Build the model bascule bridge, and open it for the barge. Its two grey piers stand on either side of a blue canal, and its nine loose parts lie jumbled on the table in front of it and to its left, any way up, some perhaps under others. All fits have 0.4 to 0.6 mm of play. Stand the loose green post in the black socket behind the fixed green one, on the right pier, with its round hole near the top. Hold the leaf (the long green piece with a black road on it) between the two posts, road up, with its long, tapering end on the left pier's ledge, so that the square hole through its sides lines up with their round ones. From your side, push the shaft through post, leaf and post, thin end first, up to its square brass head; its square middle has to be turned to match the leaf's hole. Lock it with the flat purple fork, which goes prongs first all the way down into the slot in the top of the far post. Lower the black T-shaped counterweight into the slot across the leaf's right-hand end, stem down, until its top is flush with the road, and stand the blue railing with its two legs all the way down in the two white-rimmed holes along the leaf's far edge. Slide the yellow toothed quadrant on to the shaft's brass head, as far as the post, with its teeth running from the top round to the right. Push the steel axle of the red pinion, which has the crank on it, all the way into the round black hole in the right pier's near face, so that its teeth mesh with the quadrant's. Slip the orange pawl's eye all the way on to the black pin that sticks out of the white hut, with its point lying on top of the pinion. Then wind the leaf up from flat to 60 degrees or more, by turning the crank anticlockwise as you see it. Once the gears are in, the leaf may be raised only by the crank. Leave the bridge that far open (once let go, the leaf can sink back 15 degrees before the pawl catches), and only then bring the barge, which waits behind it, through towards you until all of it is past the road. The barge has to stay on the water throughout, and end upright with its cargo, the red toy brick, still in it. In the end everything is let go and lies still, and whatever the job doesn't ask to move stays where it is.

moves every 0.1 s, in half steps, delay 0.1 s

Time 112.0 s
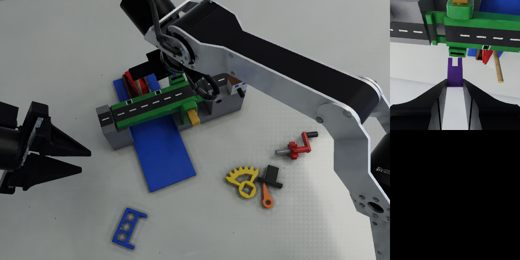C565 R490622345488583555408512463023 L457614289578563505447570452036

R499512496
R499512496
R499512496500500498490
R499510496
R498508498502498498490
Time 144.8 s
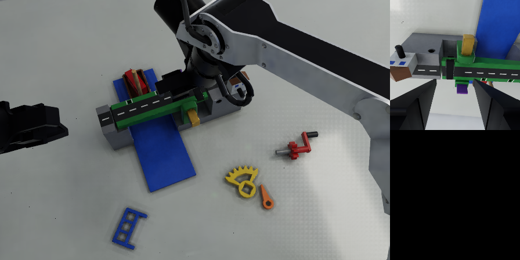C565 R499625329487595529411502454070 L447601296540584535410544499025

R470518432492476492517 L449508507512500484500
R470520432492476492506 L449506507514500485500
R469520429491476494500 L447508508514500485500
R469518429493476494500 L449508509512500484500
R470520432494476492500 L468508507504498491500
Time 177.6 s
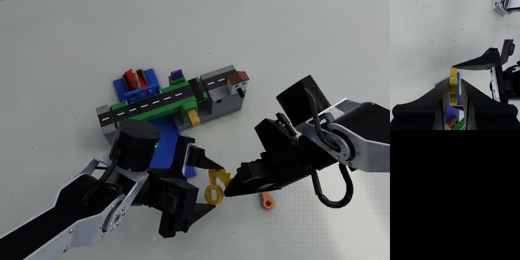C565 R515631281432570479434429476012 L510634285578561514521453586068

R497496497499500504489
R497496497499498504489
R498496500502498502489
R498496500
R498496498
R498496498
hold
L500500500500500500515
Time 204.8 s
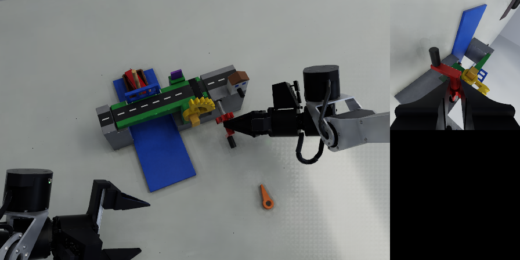C565 R517642320412545516452422460014 L478637268578560515520452585082

R497480503472502488490
R500474508472500488490
R500474508479500491490
R500480510487500493490
R502488511497498497490
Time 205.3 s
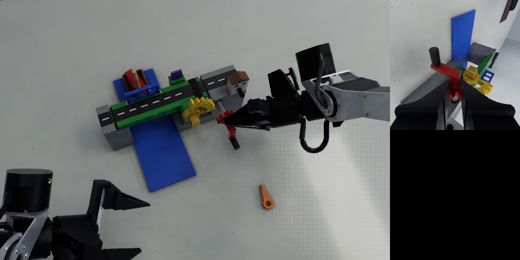C565 R517638320417556504445419479014 L478637268578560515520452585082

R504494511506496501490
R500496510510500502490
R494496507509504504490
R494494507506504501490
R497494505498500500490
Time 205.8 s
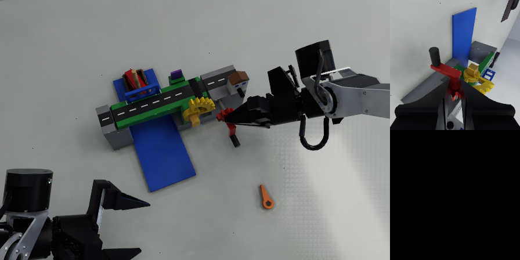C565 R517639321417555506445420477014 L478637268578560515520452585082

R497494503
R497494503
R500494502
R500494500
R500494500
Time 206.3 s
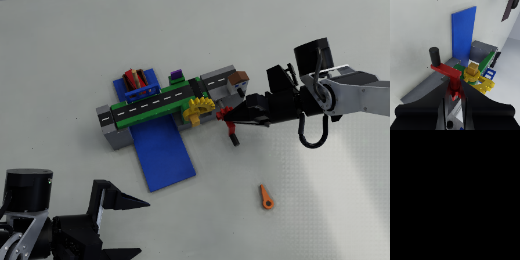C565 R516639321417556505445420479014 L478637268578560515520452585082

R500496500
R500496500
R500496500
R500496500
R500496500
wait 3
R496496507
R495496513
R494496517
R492498519
R494498519501500506490
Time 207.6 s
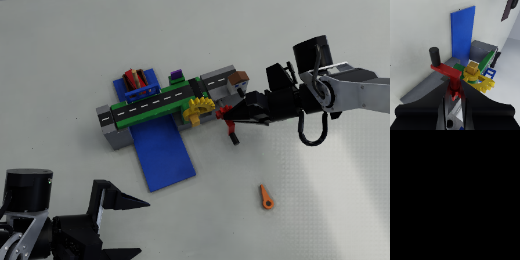C565 R516639322417556504445419480014 L478637268578560515520452585082

R496498520499502512490
R496498518503500505490
R495498513508500494490
R495498513510500484490
R495498513511500480490
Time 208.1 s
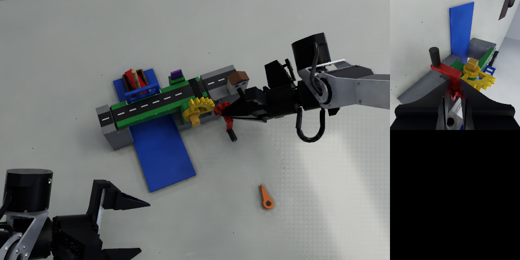C565 R515639324417556505444420478014 L478637268578560515520452585082

R497496514503502495490
R496496516498502510490
R496496518500502510490
R495496523503502505490
R495496521506502501490
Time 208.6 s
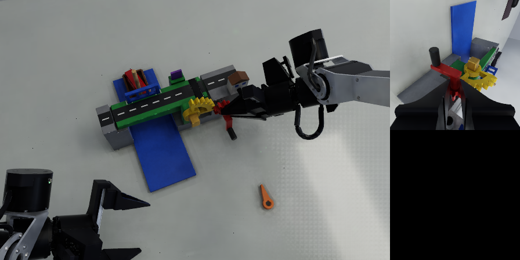C565 R515639325417556504445419480014 L478637268578560515520452585082

R496496520506502501490
R498496516
R499496514
R497496514
R497496514
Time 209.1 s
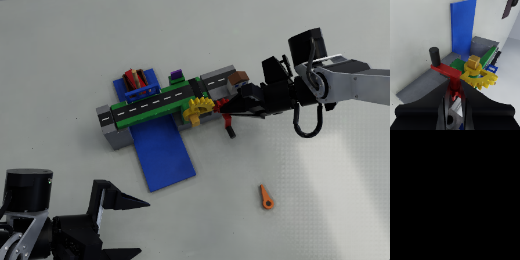C565 R515639326417556504445419479014 L478637268578560515520452585082

R499496512
R500496508
R499496506
R499496506
R499496506
R499496506
R499496504
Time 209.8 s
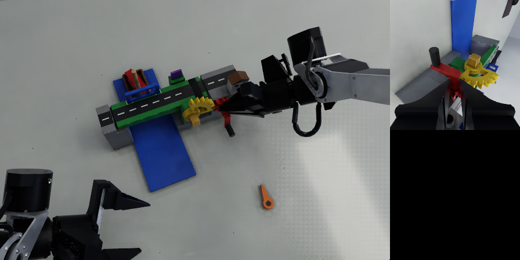C565 R514639327417556505445419479014 L478637268578560515520452585082

R499496504
R500496502
R500496502
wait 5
R500498500502500500514
R498498500502500500510
R500498500500500500507
R503508497
R503508497
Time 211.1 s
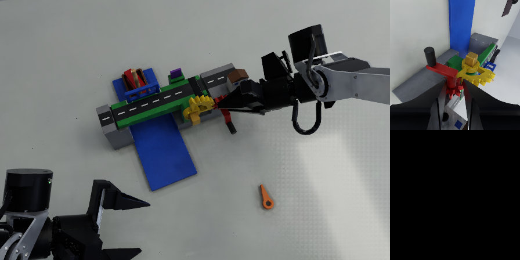C565 R514637328417555506445419477024 L478637268578560515520452585082

R501508496
R526490494 L508486510489494504460
R551474493 L514474520478486505460
R558470490 L517466522484488507460
R552496471489506485518 L519460525482486508479
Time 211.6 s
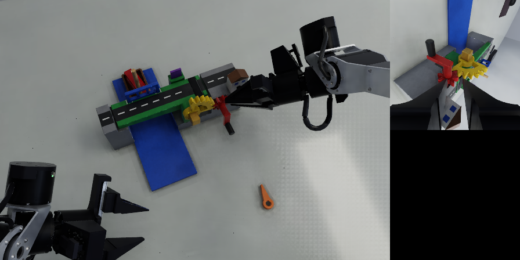C565 R520630329416553508447420473024 L479634271575564514514463592036

R546514449485506474518 L522454530475482509492
R535526426481508465511 L525448536475482509500
R526538414478508460500 L525448536475482509500
R521542406479508458500 L523450536473480510500
R522542404479508458500 L525450536473480510500
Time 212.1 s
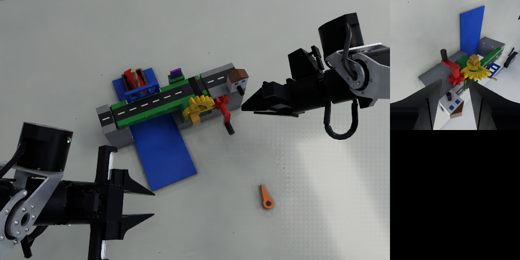C565 R527631319433573511426436480041 L483624277567574510498488599028

R524540403481508459500 L525450536473480510500
R526540405481506457500 L525452536471480510500
R528540404479506456500 L525452536471480510500
R528540404479506456500 L525452536473480510500
R532542405482506455500 L525452536473480510500
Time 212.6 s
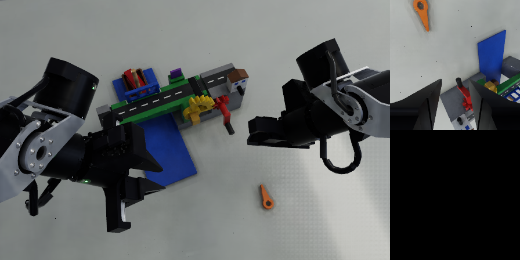C565 R531635303460591510408461491041 L488613284559581501478514597028

R531540407482506455500 L527450537473480510500
R533538409482506455500 L525454536473480508500
R533536419483504459500 L522462532478484507500
R532532431485502466500 L517470526482488506500
R530538447487502475500 L511484517491494504500
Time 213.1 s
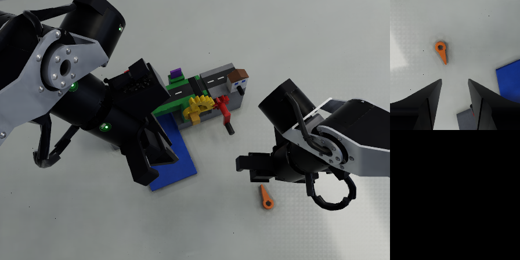C565 R534639289487599506401487499041 L492603291553584492461533586028

R528542459488500481500 L506494510
R528544465488502481500
R525540471489502483500
R525538471489500483500
R527538471489500483500
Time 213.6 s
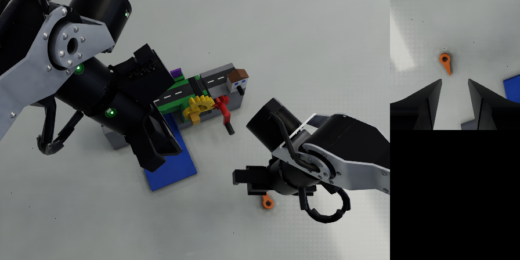C565 R535643286491599505400491499041 L493602292553585492460533586028

R527536471489502483500
R529536472489502483500
R527532473491500486500
R526526475491500486500
R526522477491500486500
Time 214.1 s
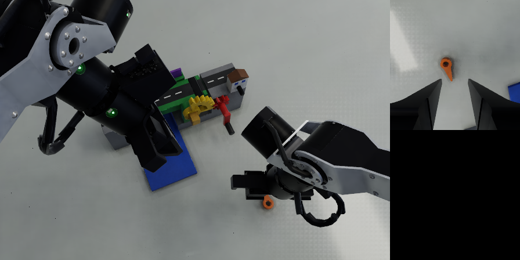C565 R535646285494600505400494500041 L493602292553585491460533586028

R526520477491502488500
R526520477491502488500
R526520477491500488500
R520514482492500490500
R513508489495500495500
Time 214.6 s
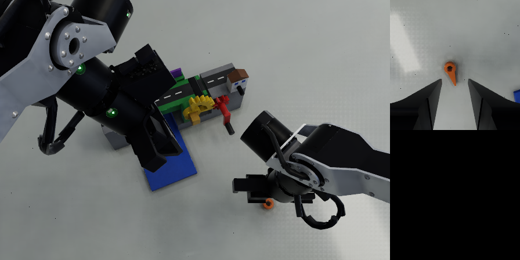C565 R537648283498600501400498500041 L493602292553585491460533586028

R507504495
R505502497
hold
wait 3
R502514500
R502526500
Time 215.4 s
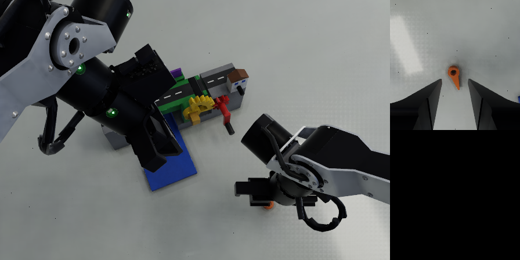C565 R538649282499600500400499500041 L493602292553585491460533586028

R502530500
R502526500
R500516502
R500514502
R499514504
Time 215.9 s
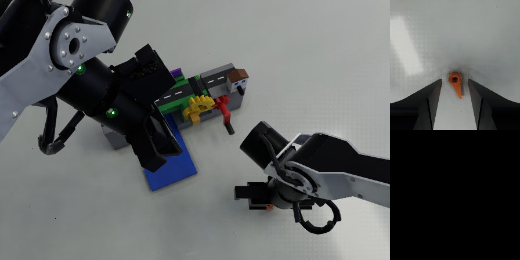C565 R538654281499600500400499500041 L493602292553585491460533586028

R499516504
R500516502
R499514504
R500508502500500498460
R499502504502500498460
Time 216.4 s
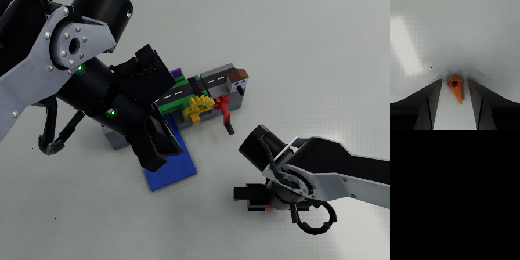C565 R539658281500600500400500500028 L493602292553585491460533586028

R497500503502500500472
R497500503502500502479
R497500503502502502479
R498500502500500502479
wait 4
R498470502502500500490 L513522497
R498440502 L526544496
R496444501 L522542493
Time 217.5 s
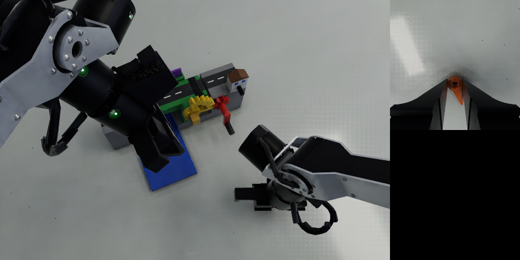C565 R539652281500600500400500500021 L496606292553585491460533585028

R486456507514492501490 L523544491
R485464505523486499490 L530552494
R479466503529482498490 L522538493
R476472505531478499490 L508518494
R472476504533476499490
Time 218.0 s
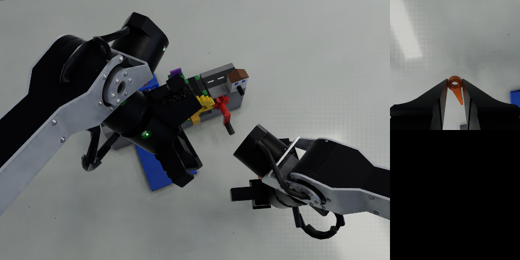C565 R535645284500598519401502489021 L500614290552585490461534585028

R474480504533476497490
R475480502533476497490
R475480502531476497490
R475480502531476497490
R474480504533476497490
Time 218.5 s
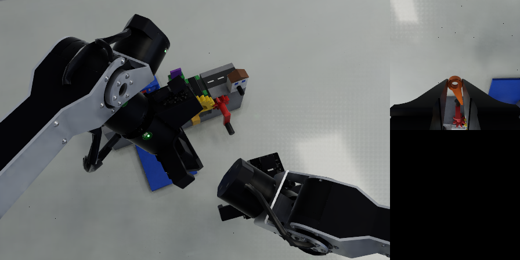C565 R527640287495587549405511470021 L500614290552585490461534586028

R477480503533476497490
R477480503531478499490
R475480502531478499490
R474480504533478497490
R477482503533478497490
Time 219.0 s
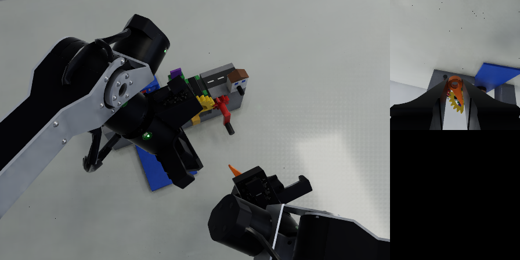C565 R521634289485569571413524458021 L500614290552585490461534586028

R477482503531478497490
R477482503531478497490
R477482503533478499490
R481486502529480498490
R485490501523484497490
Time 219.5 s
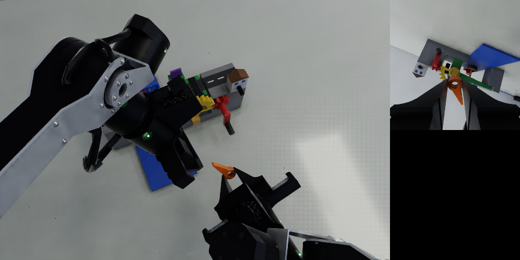C565 R515629291472550582421537451021 L500614290552585490461534586028

R487492501521488499490
R494498499511492498490
R496502499509492498490
R492496500513490497490
R491496502515490497490
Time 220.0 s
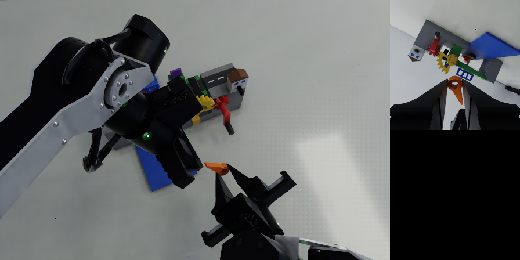C565 R512626292465538586425544450021 L500614290552585490461534586028

R492498500515490497490
R496502499509494498490
R500506498
R502506498
R500504498
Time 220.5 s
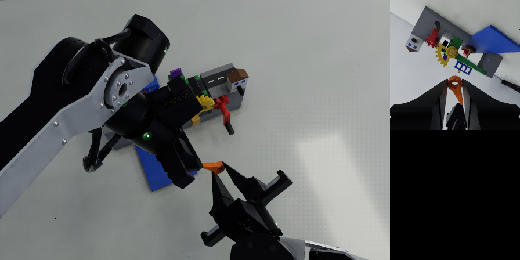C565 R511625292461532586428548450021 L500614290552585490461534586028

hold
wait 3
L507510497502500498500
L513520497505500497500
L513524495
L512520494500500498500
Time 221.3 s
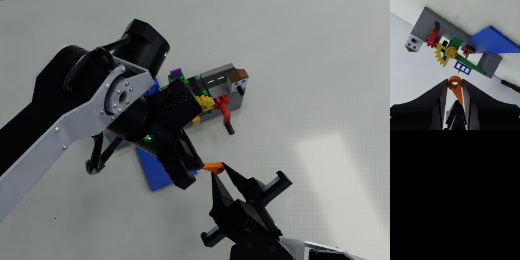C565 R510626292461532586428548450021 L502618291554584493461532586028

L507512495
L507512495
L509512496
L511514496
L511514496
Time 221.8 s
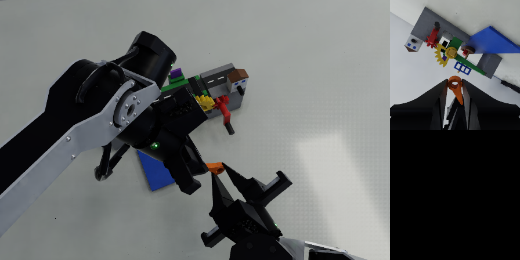C565 R511626292461532586428548450021 L503620290554584494461532586028

L507510497
L503506497498500500471
L500502498498500500471
L500502500500500500486
L502502500500500500491
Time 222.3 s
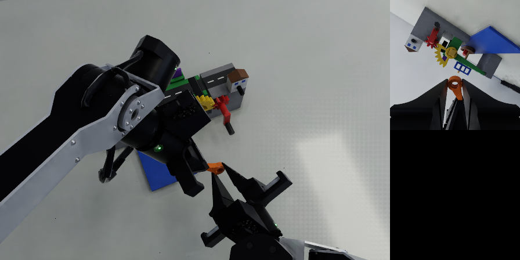C565 R511626292461532586428548450021 L504621290555584494461532586009

L502502500500500500491
L502502500500500500491
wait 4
R500498502500500500515
R500498502500500500515
R502498502502500500512
R502500500
hold
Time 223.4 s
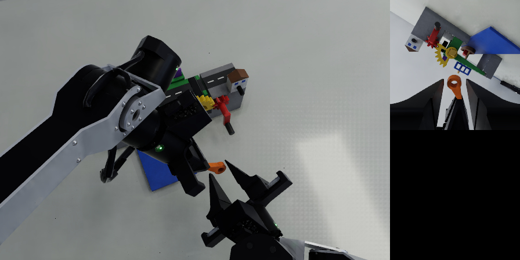C565 R511625292461532586428548450034 L504621290555583494461532586009

hold
hold
R509492479
R517486461
R520478449 L504500511500498498491
R520474447 L509504523503498497491
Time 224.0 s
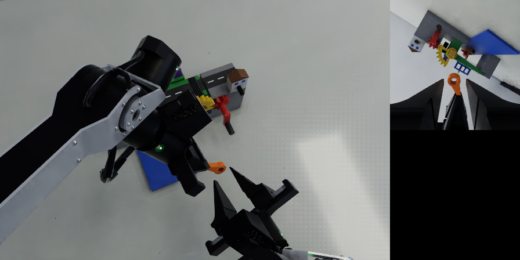C565 R514625286462533587428549450034 L504621290555584494461532586009

R510480465 L523510544506498491491
R499488485 L533512563509496488491
R498494498 L534514565509496486491
R500496500 L534516565509496486491
R500496500 L534516569509496486491
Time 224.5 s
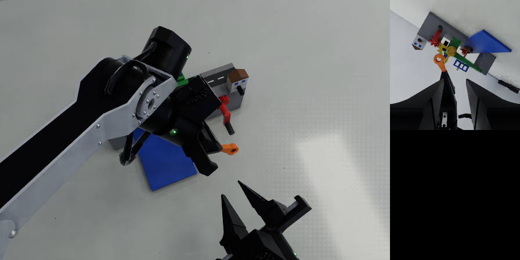C565 R515623282462533586429550450034 L512624302562579500462530588009

R500496500 L534514565509498488491
L531514564509498488491
L528512560509498488491
L523510552507496489491
L517508543506498493491
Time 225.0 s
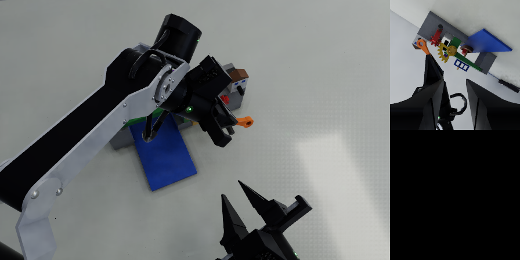C565 R515623282461532586429549450034 L519627316569572507463527589009

L511502525
L501500523
L497498524
L494498525501498496491
L493500521
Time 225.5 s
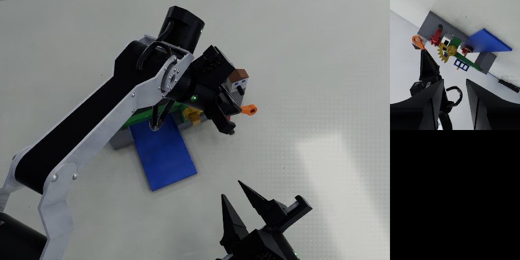C565 R515623282461532586429549450034 L521627322570570509463526589009

L494500519
L496500520
L496500520502502498491
L495500515
L496498509
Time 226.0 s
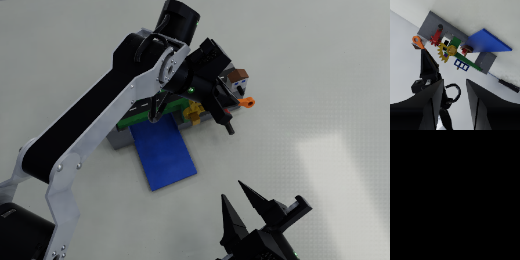C565 R515623282461532586429549450034 L520628326571570509463526589009

L497498503
hold
hold
hold
hold
hold
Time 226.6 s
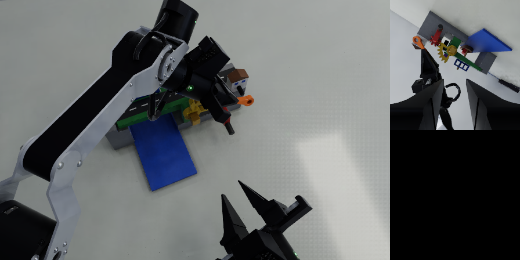C565 R515623282461532586429549450034 L520628326571569509463526589009

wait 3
L497500505
L494498509
L493498515
L495500515
L495504513500498498491
L496506509
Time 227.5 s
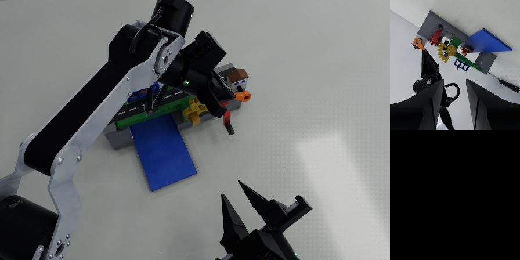C565 R515623282461532586429549450034 L518627329572569509463526589009

L495508505
L495510503
L502510502
L507510504
L506508501513500507491
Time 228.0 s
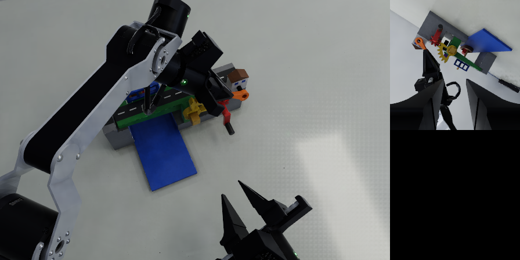C565 R515623282461532586429549450034 L518629330572569510463525589009

L502506498526500512491
L499504496531498515491
L499500496532498513491
L502498492523500509491
L502498492515500507491
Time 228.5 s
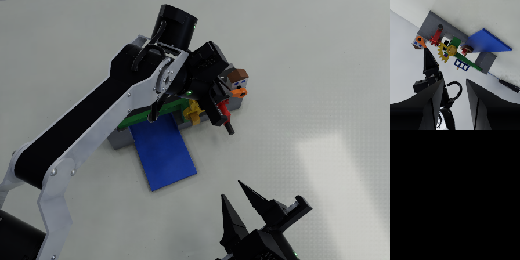C565 R515623282461532586429549450034 L517629331565571527461502592009

L498498498505504503491
L495498503498506500491
L495502503492500498491
L497498505493492496491
L497500505498494500491
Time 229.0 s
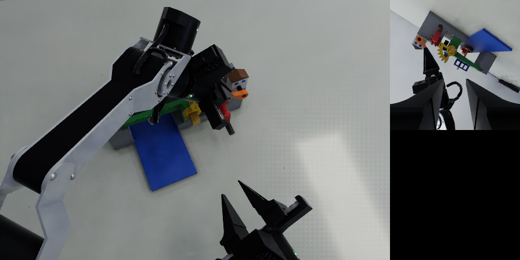C565 R515623282461532586429549450034 L518629330565572525462502592009

L499500504505500503491
hold
hold
hold
hold
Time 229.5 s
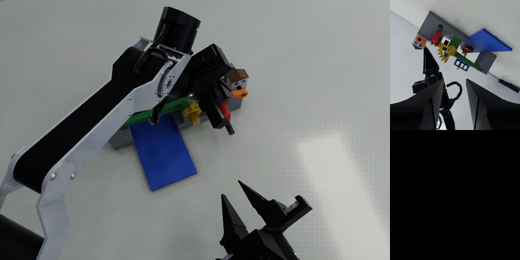C565 R515623282461532586429549450034 L518629330565572526462501592009

hold
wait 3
L495500505
L492498508498500500491
L493498513
L490498518
